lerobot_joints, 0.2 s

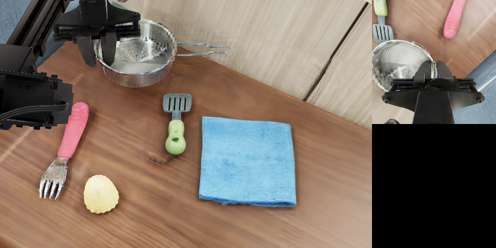R joints 21 50 -45 1 85 -16, 435 174 54, -3 1 -100, -59 81 2, 9. Camera 35 -181 579, 54 31 -78, 50 -86 0
{"j1.pos": 21.4, "j2.pos": 49.7, "j3.pos": -44.8, "j4.pos": 0.9, "j5.pos": 85.0, "j6.pos": -15.9, "grip.pos": 18}

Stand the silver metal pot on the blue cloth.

{"j1.pos": 18.4, "j2.pos": 40.0, "j3.pos": -30.6, "j4.pos": 0.8, "j5.pos": 79.5, "j6.pos": -26.5, "grip.pos": 0}
